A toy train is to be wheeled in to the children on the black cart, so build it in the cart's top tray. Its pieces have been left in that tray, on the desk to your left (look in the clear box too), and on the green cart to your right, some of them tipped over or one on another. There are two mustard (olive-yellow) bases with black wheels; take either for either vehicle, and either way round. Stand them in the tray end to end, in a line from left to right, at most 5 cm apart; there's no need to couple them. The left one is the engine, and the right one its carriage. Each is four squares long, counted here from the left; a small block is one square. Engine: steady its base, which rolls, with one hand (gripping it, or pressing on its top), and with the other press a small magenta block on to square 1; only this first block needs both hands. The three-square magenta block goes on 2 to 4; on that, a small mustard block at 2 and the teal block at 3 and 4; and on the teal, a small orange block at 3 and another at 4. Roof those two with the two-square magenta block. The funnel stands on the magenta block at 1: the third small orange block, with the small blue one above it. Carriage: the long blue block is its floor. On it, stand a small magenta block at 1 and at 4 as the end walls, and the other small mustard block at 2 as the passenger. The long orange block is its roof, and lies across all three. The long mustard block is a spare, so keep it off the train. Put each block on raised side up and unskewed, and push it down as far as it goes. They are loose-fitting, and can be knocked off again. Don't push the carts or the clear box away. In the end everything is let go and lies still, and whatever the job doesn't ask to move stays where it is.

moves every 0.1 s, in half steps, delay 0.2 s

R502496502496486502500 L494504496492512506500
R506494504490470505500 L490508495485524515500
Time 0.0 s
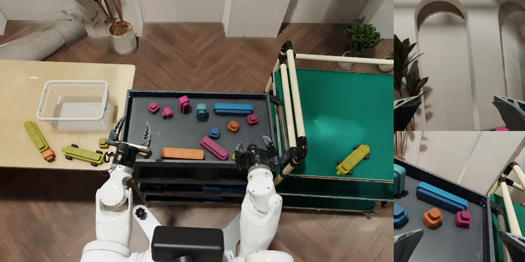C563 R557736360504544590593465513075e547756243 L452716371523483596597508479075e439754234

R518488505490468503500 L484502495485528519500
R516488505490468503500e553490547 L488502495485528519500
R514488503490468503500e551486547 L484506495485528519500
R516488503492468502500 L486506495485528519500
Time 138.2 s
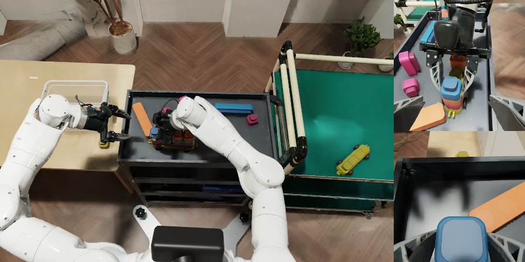C563 R462758376439579506507498600042e553705314 L445728369578562511512503401067e384680283

R498492502
R498492502
R498494500
R498496500
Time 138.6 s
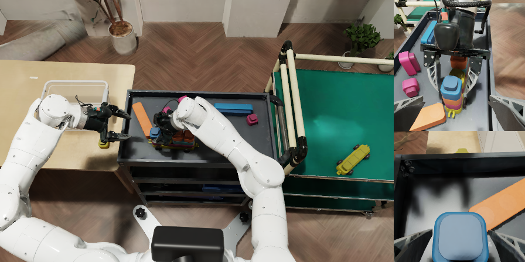C563 R463759376439579506508499600057e553705314 L445728369578562511512503401067e384680283

R510460499
R522424499502498500500
R522430507512486493506
R514458505517476487506
R515476511519474483500
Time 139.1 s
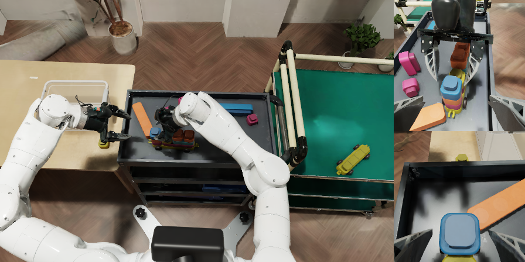C563 R465750376440580505505497600058e556701314 L445728369578562511512503401067e384680283

R515480515521472483500
R517482521521474483500
R517484523521474485500
R515486525521474485500
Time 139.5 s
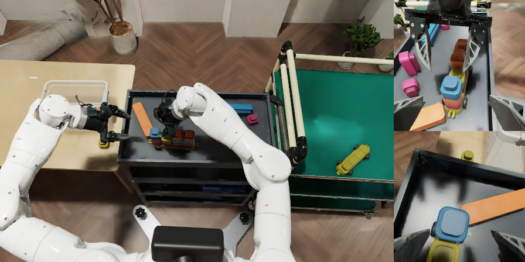C563 R468744378448585506484483597062e554693316 L445728369578562511512503401067e384680283

R515488525521474483500
R515490527521474483500
R520492529521476485500
R519496527521476485500
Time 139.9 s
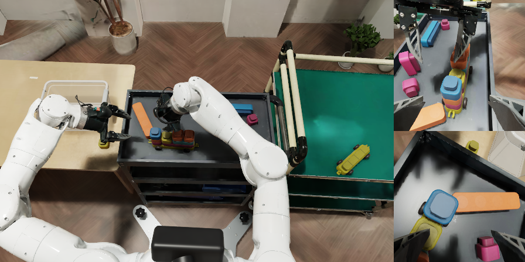C563 R471741383456589510462471588062e551687317 L445728369578562511512503401067e384680283

R519498527521474485500
R519500527521474485500
R521502527521476485500
R521504525521474485500
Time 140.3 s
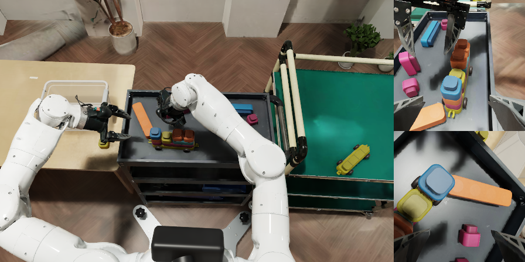C563 R474740389463591517443463573062e549683317 L445728369578562511512503401067e384680283

R521506525521474485500
R523508527523476485500
R523508525523474485500
R523510523521474485500
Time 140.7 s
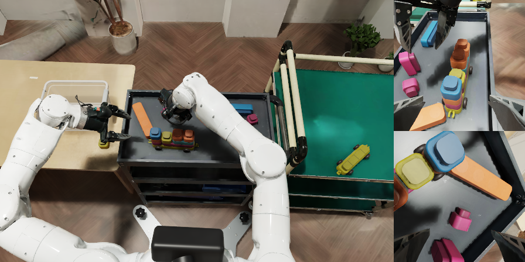C563 R478741394468591525426459554062e549682317 L445728369578562511512503401067e384680283

R523510523521474485500
R525512523521474485500
R525512523523474485500
R523512521523474485500
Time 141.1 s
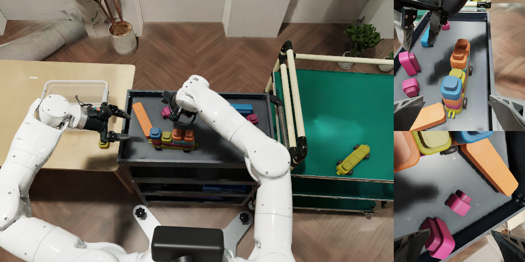C563 R483742400472589535413461531062e552681317 L445728369578562511512503401067e384680283

R521514521521474485500
R523514521521474485500e520510497
R523514521521474485500e522512497
R519518517519474487500
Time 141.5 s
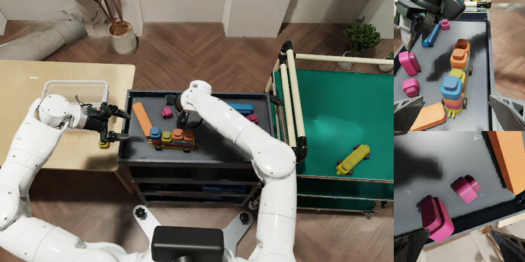C563 R487744405474585545406467507062e556681316 L445728369578562511512503401067e384680283

R519518517521474487500
R521520517521476485500
R517520515519476485500
R511514509512486491500
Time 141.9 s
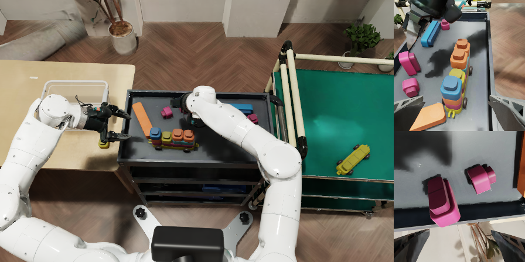C563 R491747409472580553404477483062e561682315 L445728369578562511512503401067e384680283

R512512507512488491500
R509512510514484491500
R511514509512486491500
R508508506508492494500
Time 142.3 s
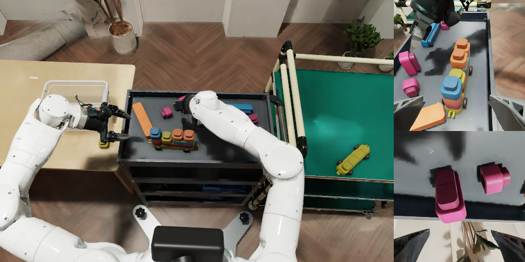C563 R493749412470576558406487469062e563682315 L445728369578562511512503401067e384680283

R506510506508492494500
R504510508510488493500
R506512508512488493500
R508512508512490493500
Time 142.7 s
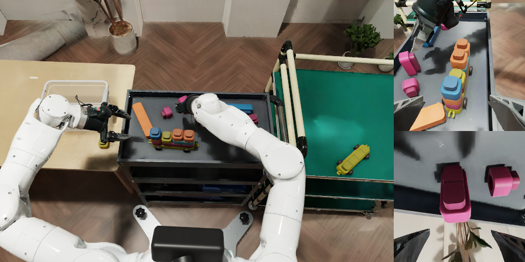C563 R493751413469573561408494460062e563683315 L445728369578562511512503401067e384680283

R506512502506492494500
R504508500
R504504500
hold
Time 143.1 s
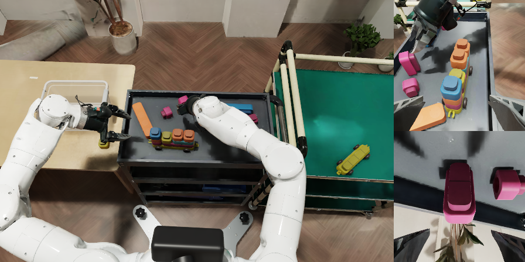C563 R494752414467570563411500454062e564683315 L445728369578562511512503401067e384680283

hold
R502502500
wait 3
R495528512
R487554525
R487560523
R493552524
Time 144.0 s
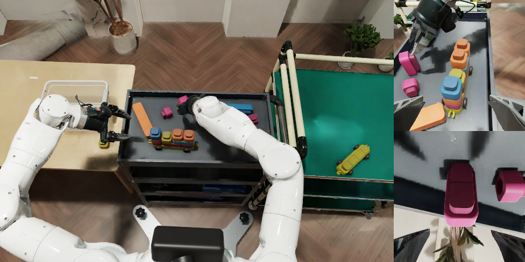C563 R493755416467570564411500454062e561685315 L445728369578562511512503401067e384680283

R493552524
R495542516
R497526510
R500508508500500502460
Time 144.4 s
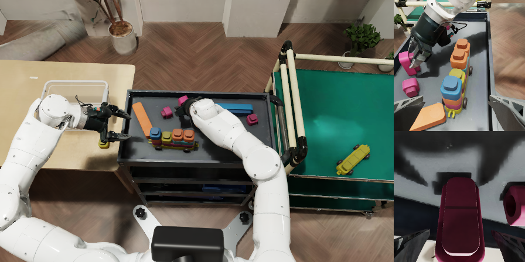C563 R491766420467570563411500454062e552693316 L445728369578562511512503401067e384680283

R498504502500500502460
R500500500500502500460
R500502498500500500460
R498502498500500500460
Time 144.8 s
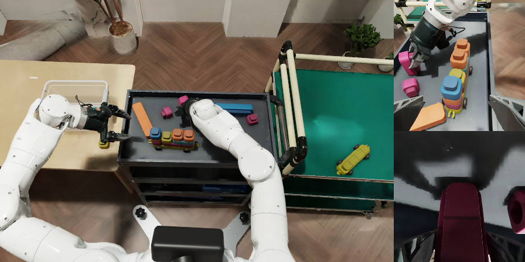C563 R491768422467570563411500454042e550695316 L445728369578562511512503401067e384680283

R498502498500500500460
R498474498496504502490
R498444496492506506490
R500440498487514513490
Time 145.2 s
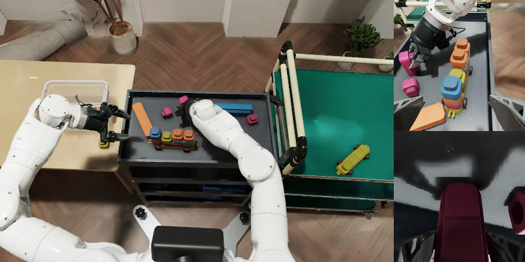C563 R491768421468571563411500455042e550694316 L445728369578562511512503401067e384680283

R502460496479522515490
R499474488477522515490
R499470490479524515490
R503472486477524517490
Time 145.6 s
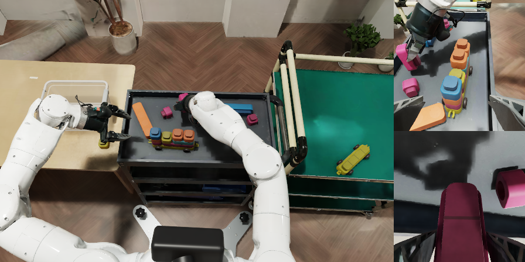C563 R491760419469576557407487466042e552690317 L445728369578562511512503401067e384680283

R501470484477524517490
R505472484477524517490
R501472482479524517490
R505474482479526515490
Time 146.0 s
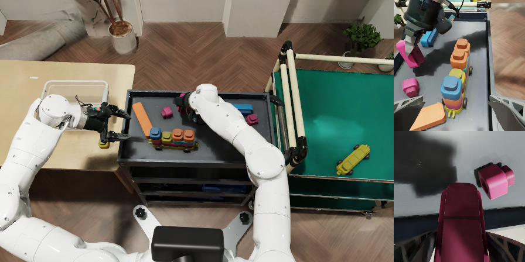C563 R491756415469582548405471487042e552689317 L445728369578562511512503401067e384680283

R499472478477524517490
R501472478477524517490e510506499
R505474480479524515490e512508497
R499480476477524517490
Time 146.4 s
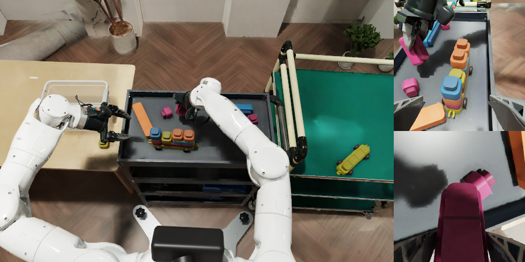C563 R492751410467586539409460510042e554688316 L445728369578562511512503401067e384680283

R501480474477524517490
R503480474477524517490
R503480474477524517490
R500480472477524517490
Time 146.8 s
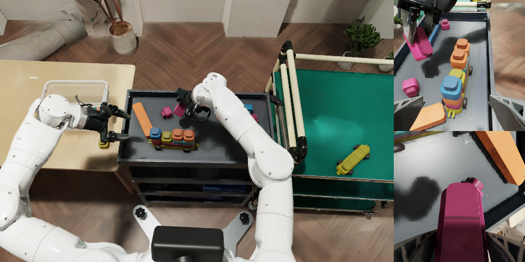C563 R492747405463588531418454534042e556689316 L445728369578562511512503401067e384680283

R502482472477524515490
R502484472477524515490
R500484472477524517490
R502486470477524517490
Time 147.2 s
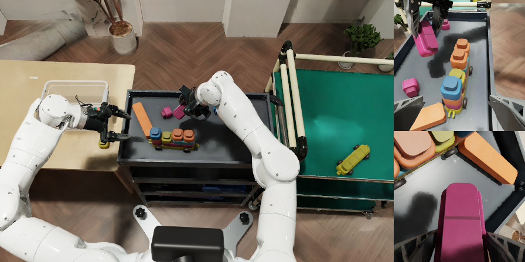C563 R493743399458588522432453556042e560689315 L445728369578562511512503401067e384680283

R500486468477524515490
R500488468477524515490
R500490466477522517490
R502496464477522515490
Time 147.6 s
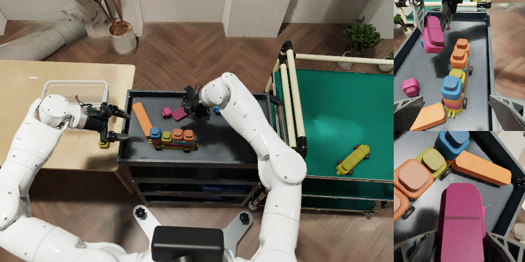C563 R493740393451586516450457575042e565691314 L445728369578562511512503401067e384680283

R500498464477524515490
R498502464477524515490
R500504464477522515490
R498506464475522517490
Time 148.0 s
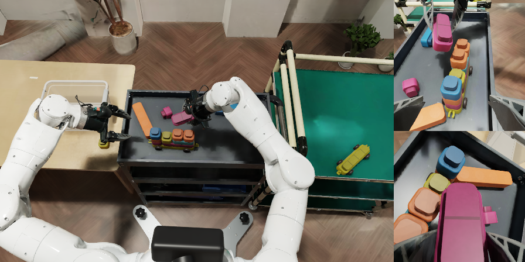C563 R494740386444582511470467590042e571695312 L445728369578562511512503401067e384680283

R500508470477522515490
R501506482486514509490
R499504484488512509490
R499504484487514511490
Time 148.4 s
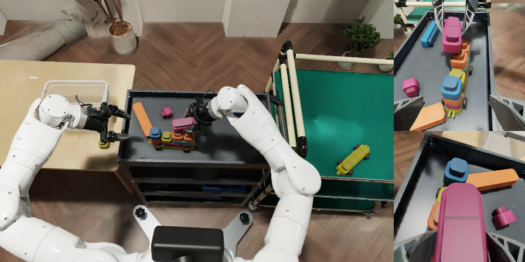C563 R494742379437577507487481597042e576699308 L445728369578562511512503401067e384680283

R501508486486514509490
R499504490492510504490
R500504492492508504490
R500504492490508507490
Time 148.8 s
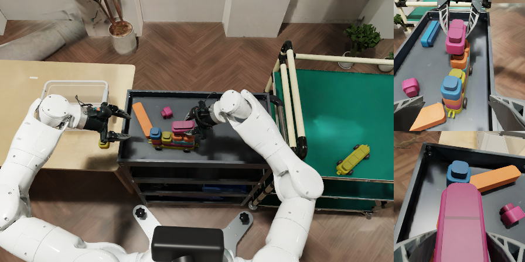C563 R494743376433574507498489599042e579703306 L445728369578562511512503401067e384680283

R500506494490510509490
R500506494490512509490
R502506492490510507490
R502502496494504502490
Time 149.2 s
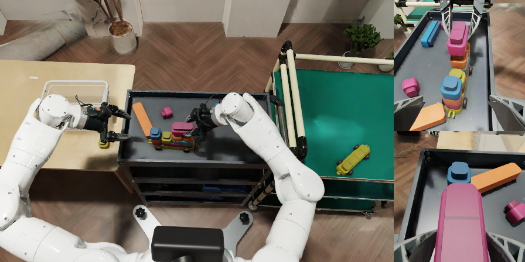C563 R493745375430571506505496600042e580705305 L445728369578562511512503401067e384680283

hold
hold
hold
hold
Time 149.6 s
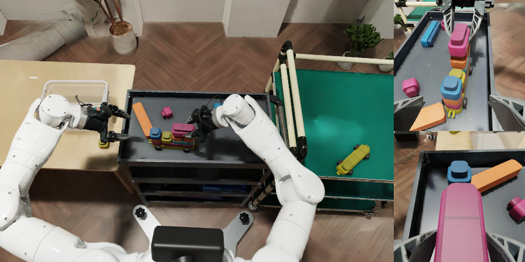C563 R494746374429570506508499600042e581707304 L445728369578562511512503401067e384680283

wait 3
R500502500502500500490
R500508498504498498490
R500514498
R500520500
R500520500
